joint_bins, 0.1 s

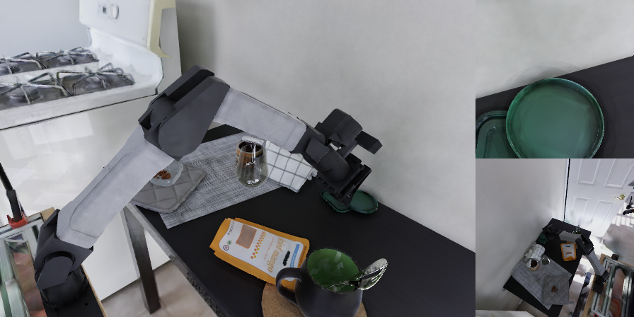R joints -15 138 108 -13 0 0, 583 -160 45, 70 -19 -69, -26 -96 0, 38. Camera 29 -422 510, 54 65 -54, 77 -64 2

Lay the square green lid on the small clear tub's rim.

128 131 130 130 128 128 132
